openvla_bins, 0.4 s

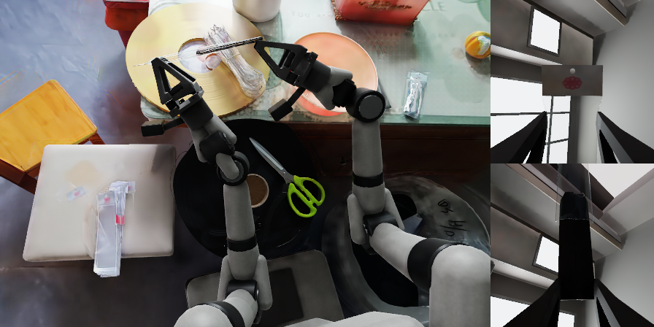R 30 -217 588, -88 -41 -23, 7 35 -93, 29. L -158 -186 589, -54 -77 -33, 6 36 -93, 42. Camera 719, 11 -37 -92

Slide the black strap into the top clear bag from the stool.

104 134 128 128 128 128 44 128 128 128 128 128 128 86
